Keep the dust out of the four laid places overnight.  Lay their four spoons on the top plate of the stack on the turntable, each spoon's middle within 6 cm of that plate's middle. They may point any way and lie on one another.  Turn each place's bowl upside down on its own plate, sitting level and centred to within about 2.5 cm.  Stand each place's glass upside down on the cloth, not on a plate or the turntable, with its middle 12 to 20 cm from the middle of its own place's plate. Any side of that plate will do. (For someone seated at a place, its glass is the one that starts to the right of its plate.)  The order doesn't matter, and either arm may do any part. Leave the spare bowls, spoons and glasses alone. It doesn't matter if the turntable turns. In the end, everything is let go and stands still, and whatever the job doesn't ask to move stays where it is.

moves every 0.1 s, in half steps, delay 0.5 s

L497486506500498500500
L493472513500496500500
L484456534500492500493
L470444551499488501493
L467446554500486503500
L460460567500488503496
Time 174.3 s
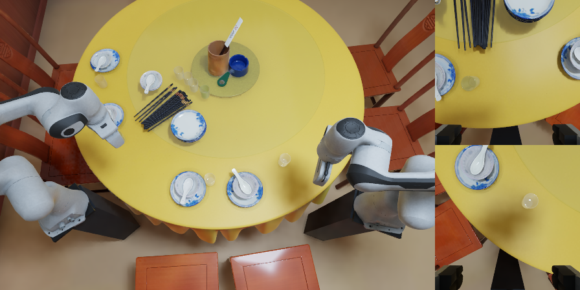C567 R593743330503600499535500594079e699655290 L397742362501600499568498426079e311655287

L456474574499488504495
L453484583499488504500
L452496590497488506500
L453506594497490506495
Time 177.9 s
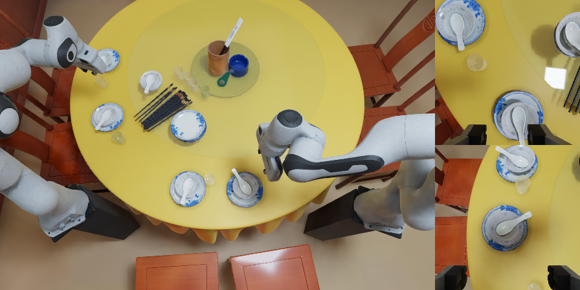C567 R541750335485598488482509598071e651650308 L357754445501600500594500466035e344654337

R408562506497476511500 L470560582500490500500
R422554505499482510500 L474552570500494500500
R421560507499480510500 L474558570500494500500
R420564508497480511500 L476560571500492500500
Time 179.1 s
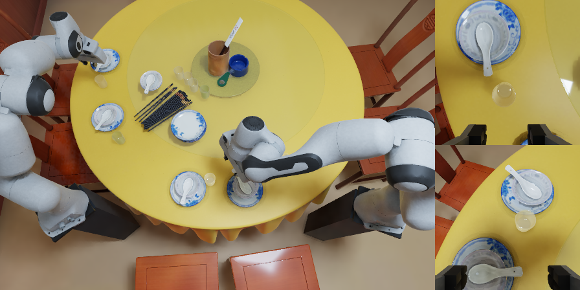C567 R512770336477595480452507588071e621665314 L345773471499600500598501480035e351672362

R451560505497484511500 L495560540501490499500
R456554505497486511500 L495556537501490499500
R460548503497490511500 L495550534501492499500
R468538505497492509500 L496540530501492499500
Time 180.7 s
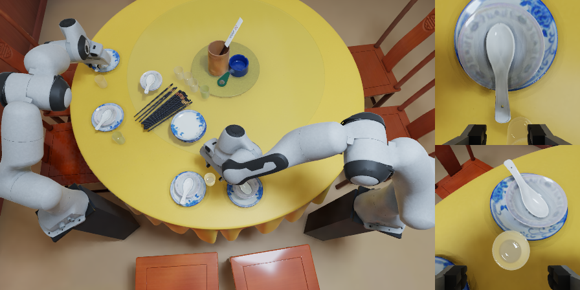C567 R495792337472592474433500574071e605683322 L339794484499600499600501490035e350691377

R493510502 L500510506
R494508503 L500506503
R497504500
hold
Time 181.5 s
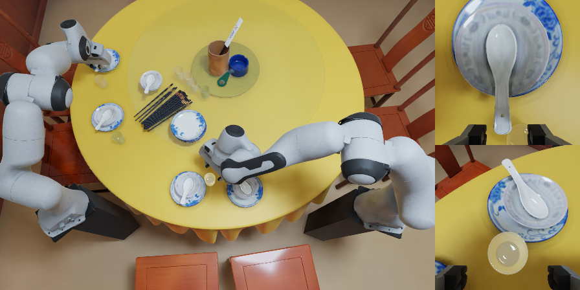C567 R494794337470591473433500574071e604685324 L339797486500600500600500492035e350693379

hold
hold
hold
hold
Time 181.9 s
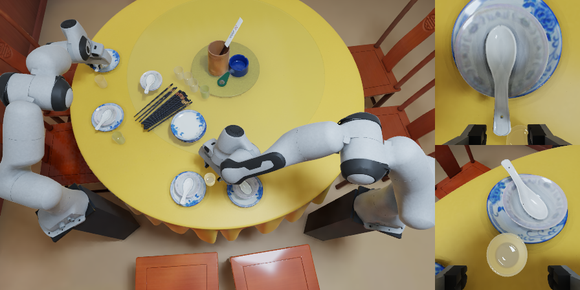C567 R493794337470591473433500574071e603686324 L339797486500600500600500493035e350694379

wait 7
R500508497 L497504500
R499518496 L494508503500496500500
R493534493 L493522504
R489552489 L490534507500494500500
R483562486 L490546507
R477566483 L493552510
R471560483 L497548511
R467556485 L499540513
R469544489501498501496 L500526514
R470536493 L500516517
R475524498501500501495 L500512517
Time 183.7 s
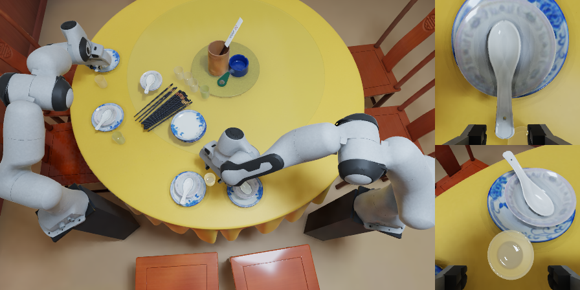C567 R494799336471592472433501574071e602688324 L338799485500600499600500494035e350695379

R479518499 L500510517
R483514500 L499510516501498499473
R483512500 L499510516501498499473
R484512499 L499510516501498499486
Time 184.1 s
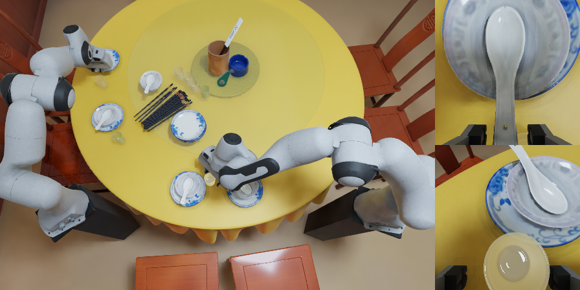C567 R492805334471592472433501574068e599692324 L338804485499600499600501495035e350697380

R484512499 L499510510500500500491
R487514499501500501476 L500510506500500500491
R492512500501500501476 L501508501500500500491
R496508501501500501488 L501506499
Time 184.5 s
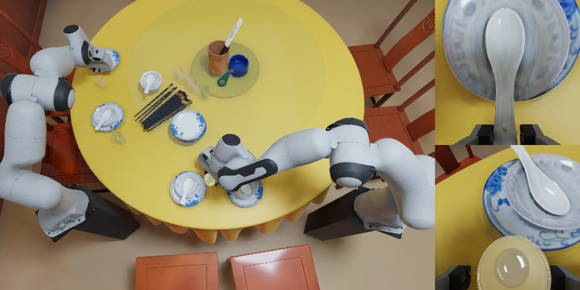C567 R491807334471591472433501574065e598694324 L338804485500600500600500495020e350697381

R499506501501500499491 L501504496
R501506501501500499491 L501502496
R501506501501500499491 L501502496
R501506501 L500490497
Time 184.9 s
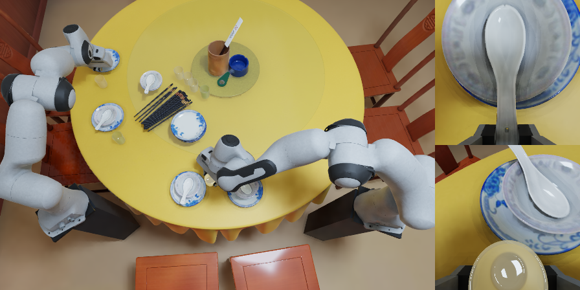C567 R490807333470591472433500574051e598695324 L338805487500600500600500496017e349699381

R501506501 L500478497
R501506501 L500456497
R501506501 L500438497
R503506500 L500426494
R504502501504500496490 L500422492
R504498501506500494490 L497426489
R504496501507500493490 L494438486
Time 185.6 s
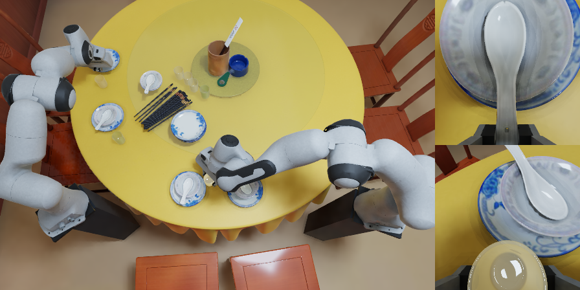C567 R489807333470591472433500574050e597696324 L338805487500600501600500496017e349699381

R504490501507500490490 L493452485
R506484503508500489490 L493464482
R509480503508500486490 L493470482496500504490
R509476503508500486490 L493472482496502504490
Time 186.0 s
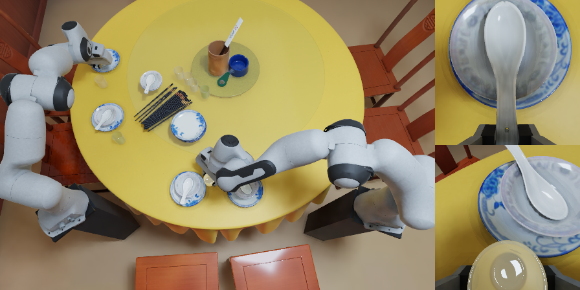C567 R489807333470591473433500574050e597696323 L339800489501600502600499496017e349697381

R509470503508502486490 L493472482496502504490
R509466503508502486490 L493472482496502504490
R510468504505502489490 L494472483
R511470503503502491490 L497478486
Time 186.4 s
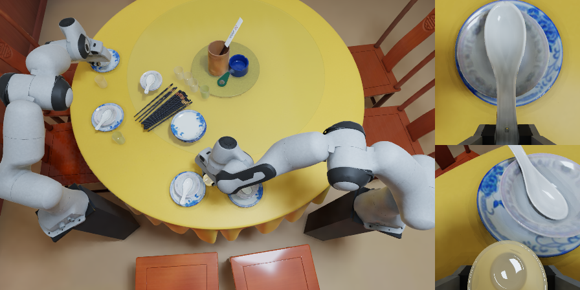C567 R489807333472593476432498574050e597696321 L339796489502600502600498496017e349695380

R513472504501502493490 L500488489
R513472504498500493490 L503498491
R514474503498500493490 L501504496
R514474503500500494490 L500506500
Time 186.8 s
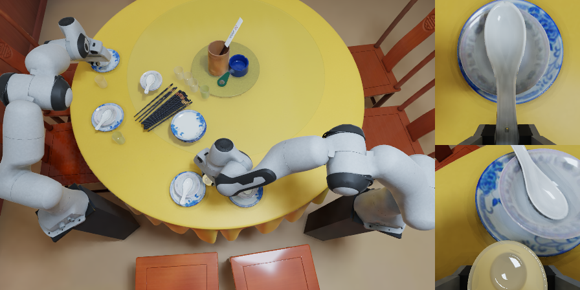C567 R488806333476595481432498574050e596696319 L338795488501600501600499495017e349695380

R511476503 L499504504
R511480500 L499502507
R511490497 L499502507
R511498497 L499502507
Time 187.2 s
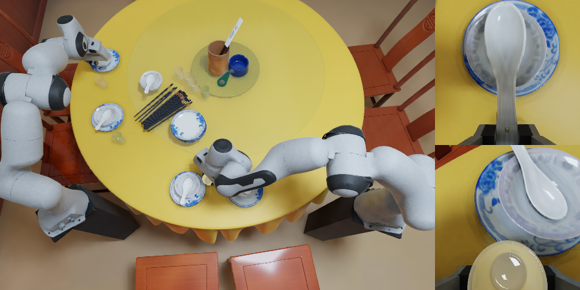C567 R488806333478596482432498574050e596696318 L338792487500600500600500495017e349692378

R510504496 L499502507
R507506498 L499502507
R503504500 L500502506
L500502506
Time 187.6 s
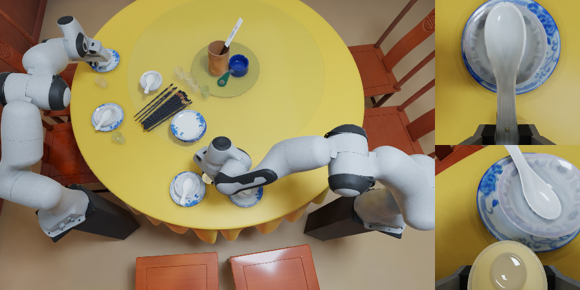C567 R488803334479596482432499574050e597694318 L338793486500600499600500495017e349692378

L500502506
R496498501 L500502506
L501502504
L501502504
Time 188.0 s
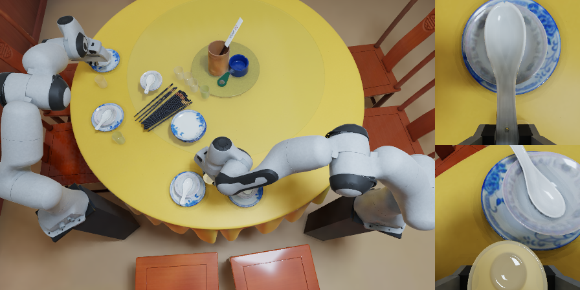C567 R490803333480596482432500574050e597693318 L338792486500600499600500495017e349692378

L500502503
L500504503
L500504503
L500504503
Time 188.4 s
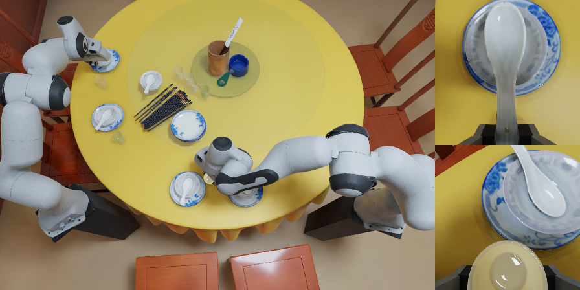C567 R490803334480596482432500574050e597693318 L338792486500600500600500495017e349692378

hold
hold
hold
hold
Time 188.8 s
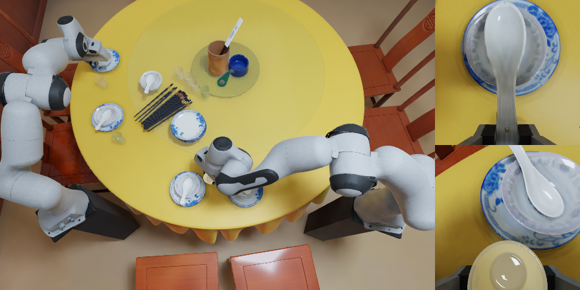C567 R490803334480596482432500574050e597693318 L338792487500600500600500495017e349692378

hold
R506492500504498499490
R513482498510496498490
R530464498521494495490
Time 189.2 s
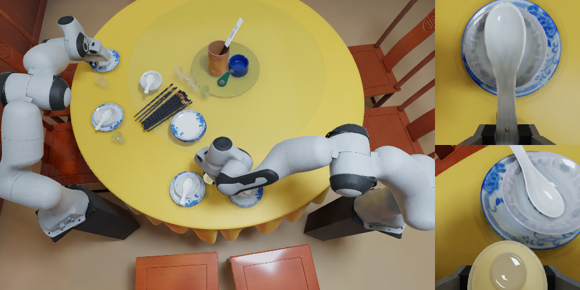C567 R490803334480596482432499574050e597693317 L338793487500600500600500495017e349692378

R548446496528490494490
R566436495534488491490
R579432493535488490490
R589436494535488490490
R595444494534488491490
R600452494532490490490
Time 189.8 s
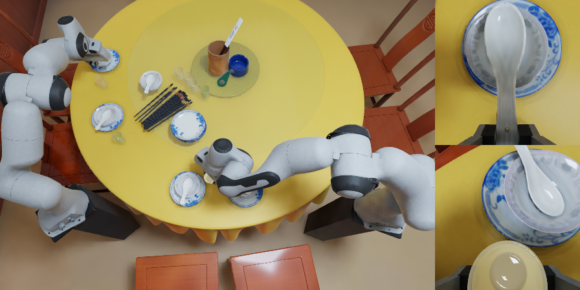C567 R490802334481597486431497572050e597692316 L338793487500600500600500495017e349692378

R600458494532490490490
R606466494531490488490
R609470494531488488490
R583478495521492493490
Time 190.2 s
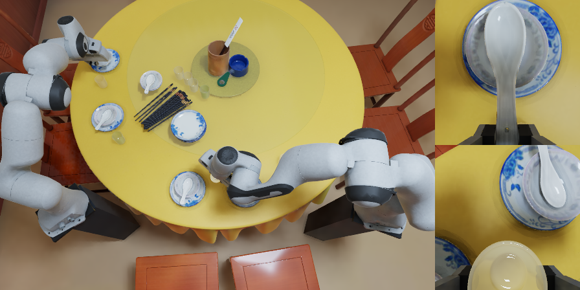C567 R498794334485599503425487565050e602683308 L338793487500600500600500495017e349692378

R583480495520494491490
R588482496523492491490
R576484499523494491490
R585488496522492488490
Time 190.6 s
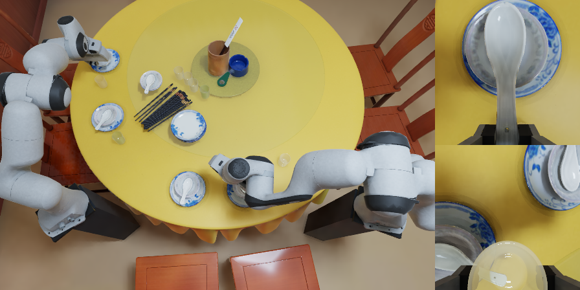C567 R512788333491597522419480556050e611673300 L338793487500600500600500495017e349692378

R592490494524492487490
R592490497524494487490
R598492497525494485490
R599494499527494484490
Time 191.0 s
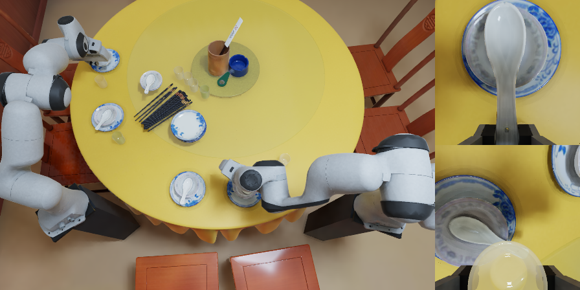C567 R524786332494594534416477548050e617667296 L338793487500600500600500495017e349692378

R596496499528494483490
R596502499528494483490 L507490496500504500490
R596506499531494483490 L511482491500508500490
R589506503529494484490 L514476488500512500490
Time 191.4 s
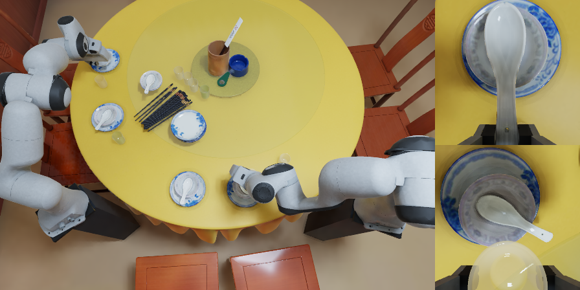C567 R536786331497589545412477541050e623663293 L338793487500600500600500495017e349692378

R586512503531496483490 L531460474500522500490
R585516504532496481490 L546446461499532501490
R572516506531496483490 L550444451499534501490
R564522506532496481490 L561446437499536501490
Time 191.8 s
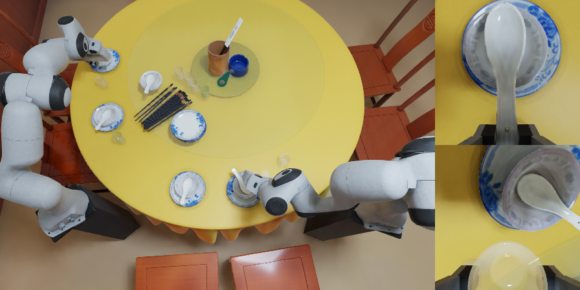C567 R551788330502582557408479533050e627660291 L338793487500600500600500495017e349692378

R557530508532496481490 L567450425497538500490
R554536508534496480490 L570456420497540500490
R545544508534496480490 L570462417499542501490
R537548508534496480490 L570466417500542503490
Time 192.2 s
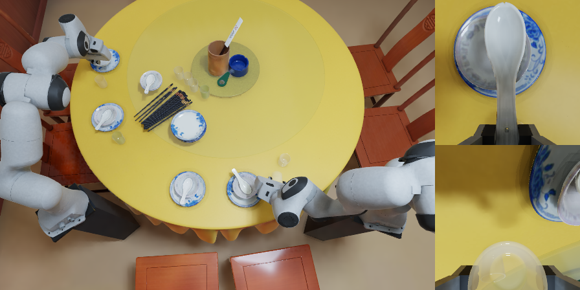C567 R565792329507573568405484526050e629660288 L342789487500600501599500486017e350690377

R531552508535496481490 L570470417501542501490
R520548508529496484490 L571472418501542501490
R509544508527498487490 L571474418501542501490
R499540507524500490490 L568476418501542501490
